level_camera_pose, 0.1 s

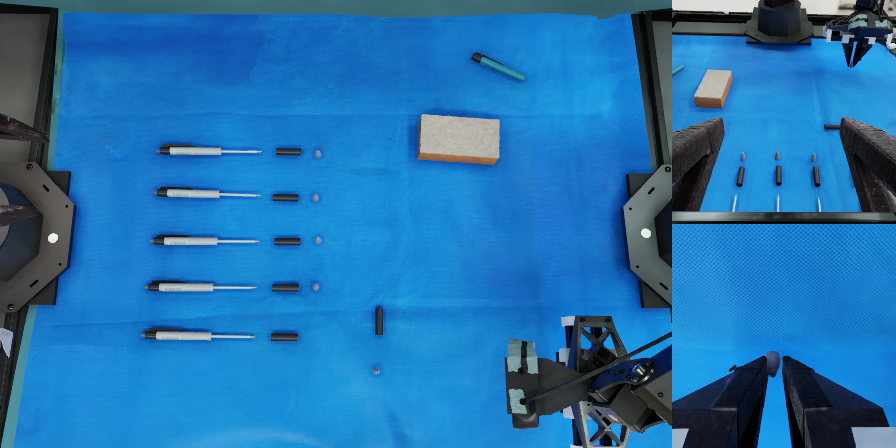R 288 750 -20, -6 100 1, 2 -1 100, 7. L -266 479 163, 100 6 -2, -2 -4 -100, 63. Camera 769, 1 97 24, 100 -1 0
R572687245494600501502499600007 L434620291600506498498496400063

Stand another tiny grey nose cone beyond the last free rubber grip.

R571683244493600500502500600000
